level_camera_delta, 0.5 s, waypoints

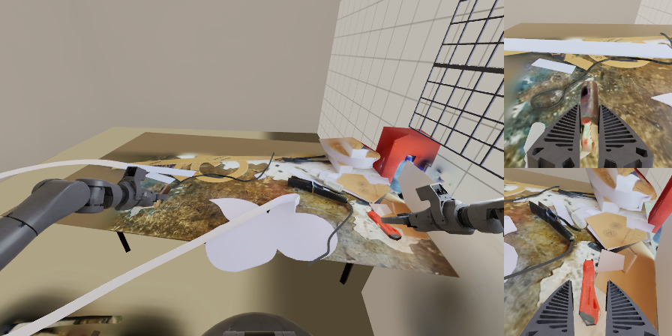R 517 530 549, -12 70 70, 97 -6 22, 61. L -375 527 666, 9 63 77, 99 -1 -11, 33. Base. Camera 599, 0 50 86, 100 -1 0

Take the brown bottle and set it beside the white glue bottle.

R500500500500500500501 L480517475493495502467 B500500500
